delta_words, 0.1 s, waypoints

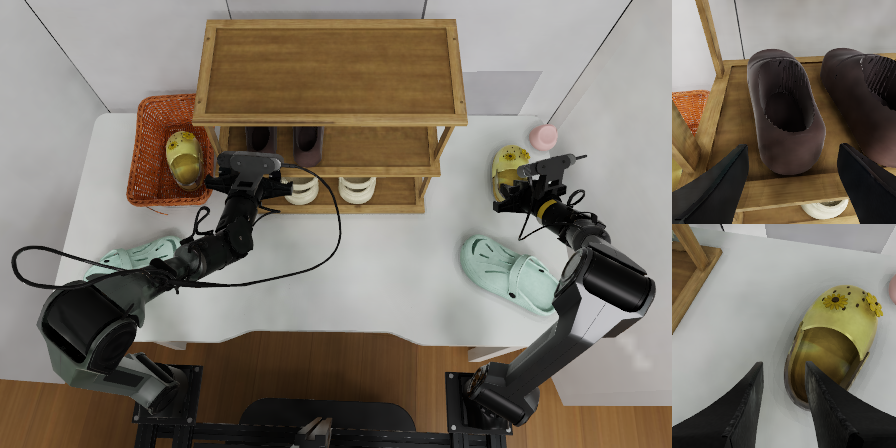R 385 931 460, -27 67 69, 95 7 30, 29. L -164 797 451, 10 42 90, 99 -1 -11, 67. Camera 1021, -1 93 37, 100 1 0

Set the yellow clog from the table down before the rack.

R right 0 tipaway 0 open 1 L left 1 up 2 near 8 ccw 1 open 1
